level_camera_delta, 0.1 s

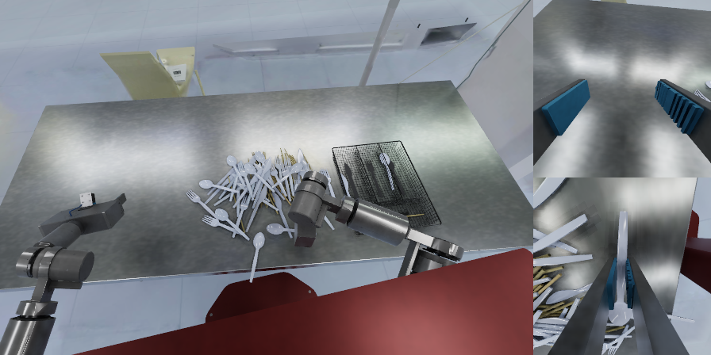R 93 747 249, 0 100 -1, -8 -1 -100, 9. L -466 662 310, -16 68 71, 97 -1 23, 74. Base. Head -11 60. Camera 787, -1 86 51, 100 1 0

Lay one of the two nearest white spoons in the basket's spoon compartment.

R500469501500500500491 L500500500500500500500 B500500500 E500500
